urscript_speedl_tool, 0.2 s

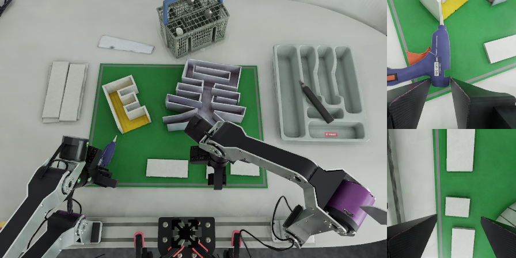R 76 791 185, 0 100 0, 3 0 100, 71. L -267 793 169, 9 95 29, 95 1 -32, 29. Camera 861, 1 94 35, 100 -1 0

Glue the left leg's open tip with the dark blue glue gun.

speedl(in_tool([0.000, 0.000, 0.000, 0.00, 0.00, 0.00]), a=5) # right
rq_move(49) # right
speedl(in_tool([-0.035, 0.002, 0.091, -0.01, -0.03, 0.02]), a=5) # left
rq_move(255) # left
